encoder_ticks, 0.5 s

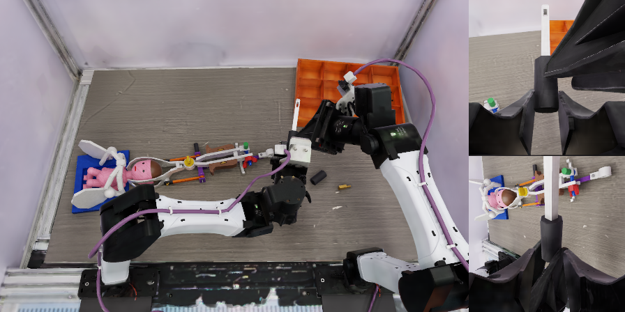R joints 9 67 70 -47 -27 33, 274 -163 265, 55 56 -62, 2 -75 -66, 32. L joints -77 110 75 33 -65 -3, 264 -138 238, 98 -20 -2, -20 -98 3, 24. Camera -162 -9 962, 49 1 -87, -1 -100 -2
2155,2815,2845,1511,1740,2422,32,1176,3301,2903,2422,1313,2011,24

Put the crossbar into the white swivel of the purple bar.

2154,2820,2863,1493,1744,2412,32,1176,3297,2901,2425,1312,2011,0
